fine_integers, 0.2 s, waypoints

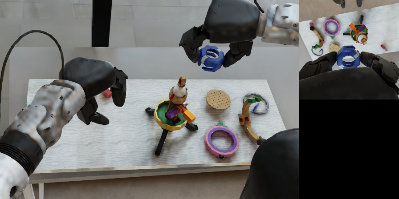R 346 -20 287, 0 0 -100, 14 99 0, 43, tips -22 72 125, -21 123 117, -53 60 56. L 284 159 208, -3 -35 -93, 79 -58 19, 30, tips 3 63 128, 3 102 132, 42 40 58. Camera -135 202 780, 61 -16 -78, -8 -99 14
34595,-2027,28706,-2158,-31301,-29,4312,-2223,7242,12529,-2088,12339,11717,-5335,5990,5646,28371,15854,20823,25345,12330,-2657,3045,265,6317,12780,258,10154,13153,4234,4037,5843

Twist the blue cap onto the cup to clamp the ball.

33648,1197,27529,-1605,-31224,-113,0,-2224,7238,12529,-2095,12363,11721,-5334,5990,5639,28805,16389,20179,26003,12527,-672,2676,270,6289,12785,278,10236,13172,4234,4038,5841
